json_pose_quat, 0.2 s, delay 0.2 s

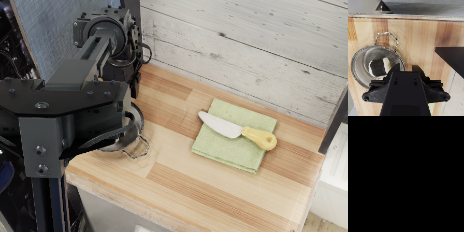R 359 161 34, 2 2 -100, 100 3 2, 25. Camera -5 -104 606, 52 26 -81, 45 -89 0
{"arm": {"position": [0.359, 0.161, 0.034], "rotation": [0.001, 0.697, 0.717, 0.012], "gripper": 0.025}}

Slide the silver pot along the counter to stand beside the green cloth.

{"arm": {"position": [0.357, 0.161, 0.025], "rotation": [-0.003, 0.697, 0.717, 0.007], "gripper": 0.000}}
